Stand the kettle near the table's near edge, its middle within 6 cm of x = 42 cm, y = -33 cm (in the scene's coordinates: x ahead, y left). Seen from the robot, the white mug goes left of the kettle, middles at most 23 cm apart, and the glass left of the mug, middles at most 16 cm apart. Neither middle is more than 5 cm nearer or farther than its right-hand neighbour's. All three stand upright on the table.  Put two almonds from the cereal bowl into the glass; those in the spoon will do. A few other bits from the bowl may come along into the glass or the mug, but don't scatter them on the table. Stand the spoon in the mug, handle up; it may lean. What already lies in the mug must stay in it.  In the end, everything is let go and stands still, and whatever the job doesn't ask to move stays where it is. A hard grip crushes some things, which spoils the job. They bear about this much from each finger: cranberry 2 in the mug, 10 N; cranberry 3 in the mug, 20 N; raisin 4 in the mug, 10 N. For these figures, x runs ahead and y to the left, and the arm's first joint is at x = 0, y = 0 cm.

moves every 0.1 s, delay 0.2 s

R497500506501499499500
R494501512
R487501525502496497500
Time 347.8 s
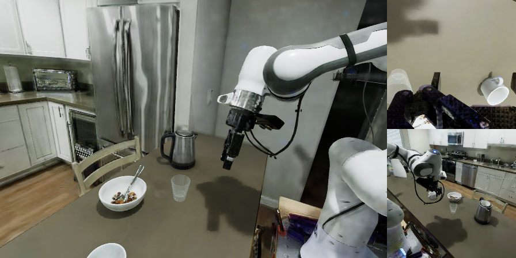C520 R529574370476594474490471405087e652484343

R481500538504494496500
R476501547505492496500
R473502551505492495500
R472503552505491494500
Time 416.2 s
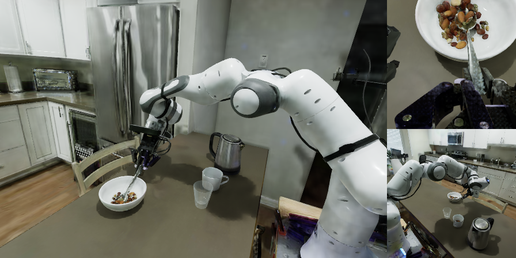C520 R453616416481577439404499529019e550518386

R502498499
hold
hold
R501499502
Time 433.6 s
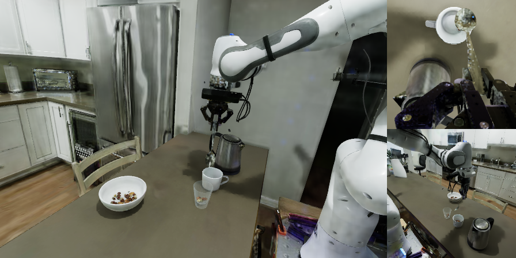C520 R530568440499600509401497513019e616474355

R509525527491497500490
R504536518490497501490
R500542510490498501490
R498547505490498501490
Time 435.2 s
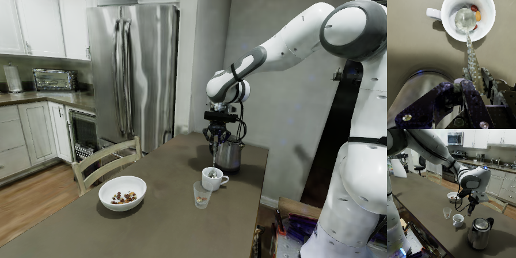C520 R534598450499599487401500512019e595478370

R498507502498499503490
R498504502499499503490
R499502502499499503490
hold
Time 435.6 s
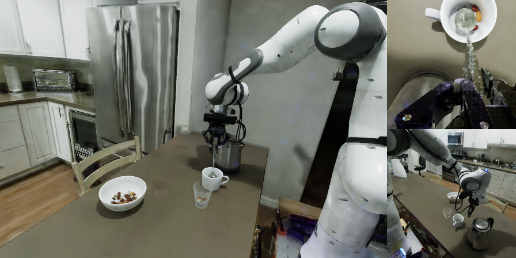C520 R534600450499599485401501512019e593479371

hold
hold
hold
hold
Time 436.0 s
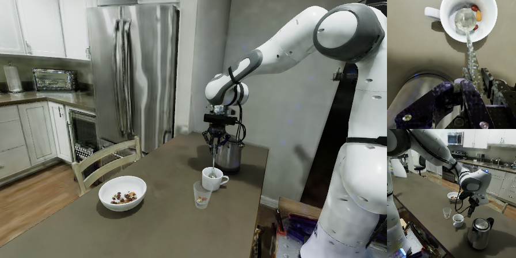C520 R534601450498599485401500512019e593479371

hold
hold
R498500499
R498500499
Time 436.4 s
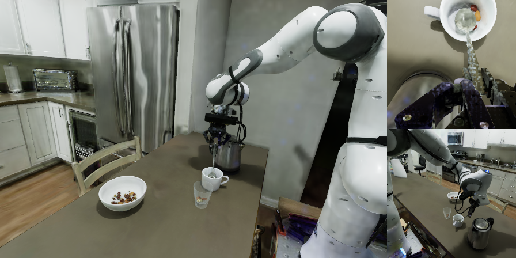C520 R534601450496599485401498511019e593479371

hold
hold
hold
hold
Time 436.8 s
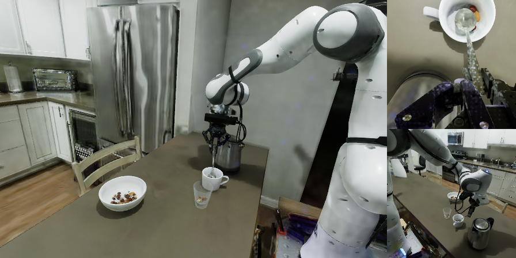C520 R533601450496599485401498511019e593479371

hold
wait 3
R500500500500500499531
R500500500500500499531
R500499500500500499531
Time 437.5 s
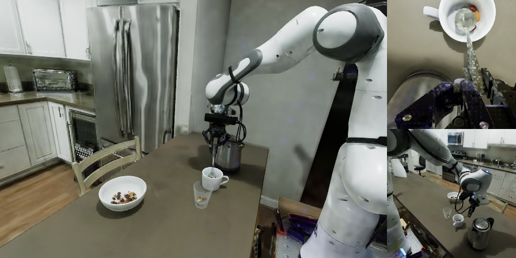C520 R533601450496599485401498511019e593479371

R501499499500500499521
R501499499500500499512
R502499499
R502492499
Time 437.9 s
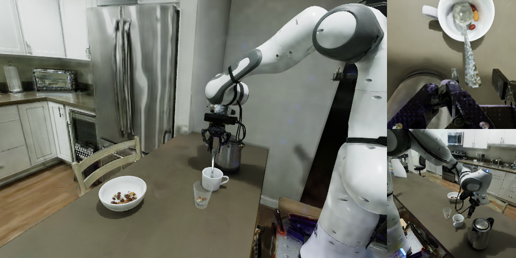C520 R533600450496599485401498511048e592479371

R502486499
R502466497
R504446494
R505431486
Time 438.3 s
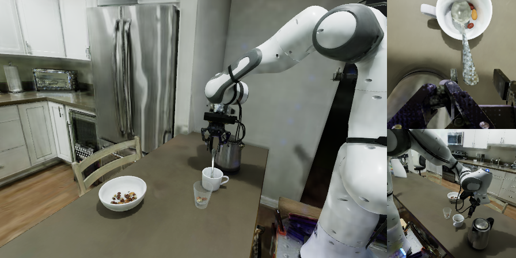C520 R532598451496599486401497511049e594479371

R507423479
R509437478
R510454479
R511476485
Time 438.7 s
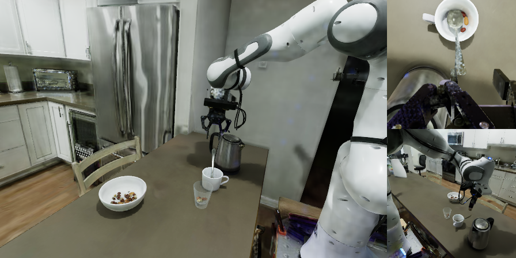C520 R530582449495599485401496510049e599477367

R510490489500501496500
R510498492500500496500
R510500493499500496500
R510500493499500496500
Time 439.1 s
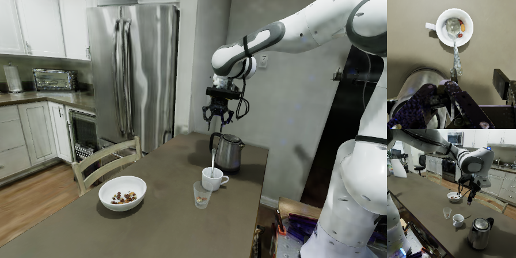C520 R530573447493599485401495511049e604475364

R510500494500500496500
R510499494500500496500
R509499494500500496500
R509499494500500496500
R509499494500500496500
R509499494500500496500
R510499494500500496500
R508499494
R506498495
R505498496
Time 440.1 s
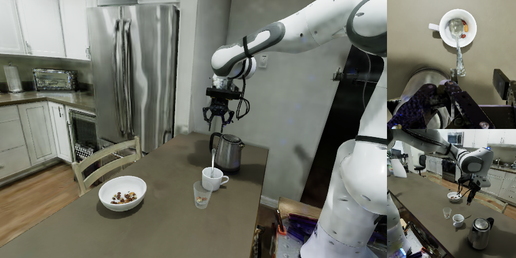C520 R532574446496599485401498510049e604475364

R505498496
R504498497
R504499497
R504499497
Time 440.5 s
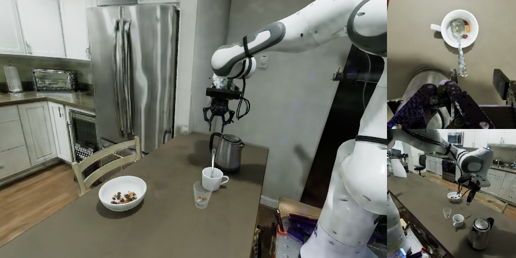C520 R532573446497599485401498511049e604475364

R504499497
R504499497
R503499497
R503500498
R502500498
R502500499
R502500499
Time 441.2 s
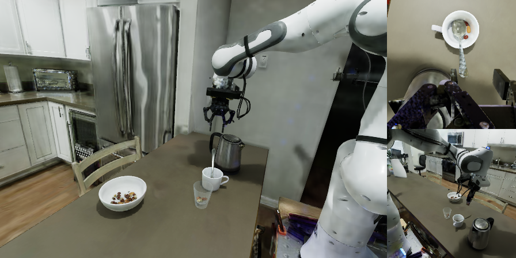C520 R532573445497599485401499511049e605475364

hold
hold
hold
hold
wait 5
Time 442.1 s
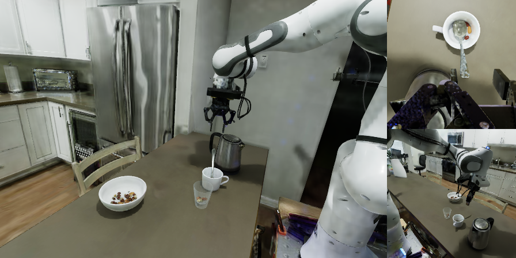C520 R533573445497599485401499511049e605475363

hold
hold
hold
hold
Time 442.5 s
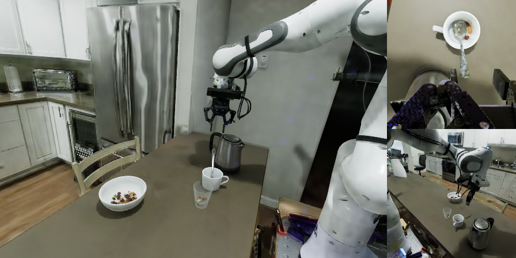C520 R533573445497599485401499511049e605475363

hold
hold
hold
hold
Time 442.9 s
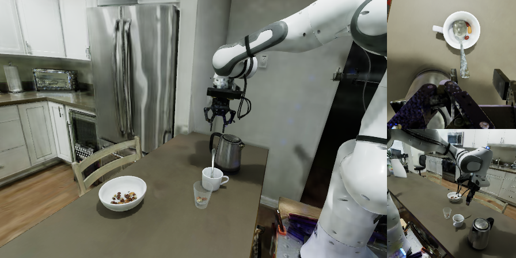C520 R533573445497599485401499511049e605475363

hold
hold
hold
hold
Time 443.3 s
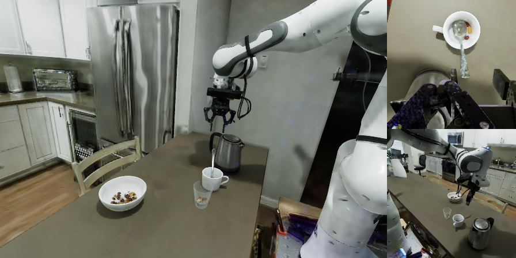C520 R533573445497599485401499511049e605475363

done
